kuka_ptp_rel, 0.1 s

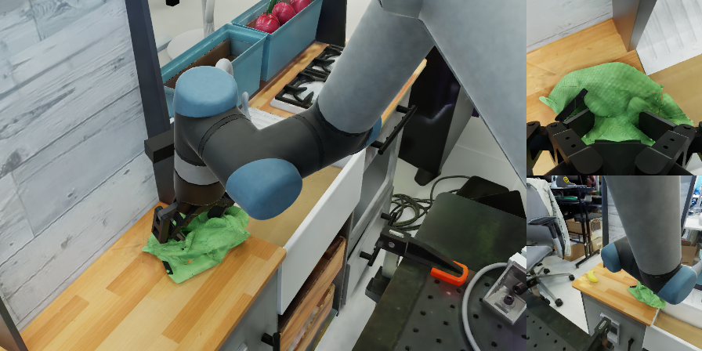R joints -201 -36 101 -167 -90 -1, 665 -110 26, 19 -7 -98, -34 -94 0, 56. Camera 240 358 658, 41 -64 -64, -84 -54 0

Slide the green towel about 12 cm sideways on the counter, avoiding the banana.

PTP_REL {A1 0.89, A2 -0.06, A3 0.18, A4 -0.14, A5 -0.19, A6 0.87}
GRIP(55.8)
